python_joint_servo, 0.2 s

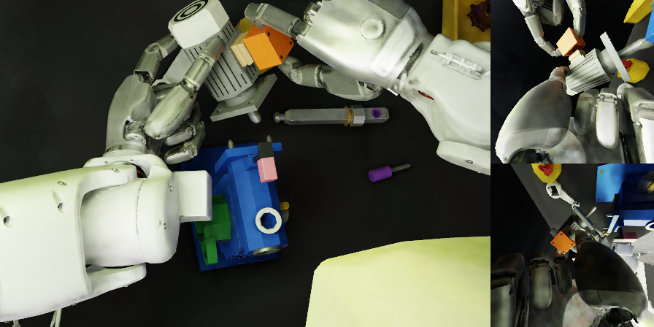R joints 118 -35 -44 104 -103 -23 -17, 486 -5 217, 39 31 -87, -65 -57 -50, 34, tips -48 -77 199, -46 -120 199, -22 -77 100, -1 -79 92, 17 -86 81. L joints 72 -46 -15 104 32 -34 38, 493 58 170, 63 -75 22, 50 17 -85, 54, tips -52 67 199, -52 134 200, -20 76 100, 0 78 94, 19 84 83. Camera 140 211 900, 29 -24 -93, -3 -97 24
right.servo_j([2.067, -0.611, -0.769, 1.808, -1.802, -0.393, -0.291])
right.gripper.move(0.034)
right.move_thumb(-0.048, -0.077, 0.199)
right.move_index(-0.046, -0.120, 0.199)
right.move_middle(-0.022, -0.077, 0.100)
right.move_ring(-0.001, -0.079, 0.092)
right.move_little(0.017, -0.086, 0.081)
left.servo_j([1.254, -0.804, -0.259, 1.808, 0.567, -0.590, 0.659])
left.gripper.move(0.054)
left.move_thumb(-0.052, 0.067, 0.199)
left.move_index(-0.052, 0.134, 0.200)
left.move_middle(-0.020, 0.076, 0.100)
left.move_ring(0.000, 0.078, 0.094)
left.move_little(0.019, 0.084, 0.083)

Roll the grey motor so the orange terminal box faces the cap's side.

right.servo_j([2.057, -0.593, -0.769, 1.801, -1.812, -0.394, -0.309])
right.gripper.move(0.000)
right.move_thumb(-0.049, -0.076, 0.199)
left.gripper.move(0.010)
left.move_index(-0.051, 0.133, 0.200)
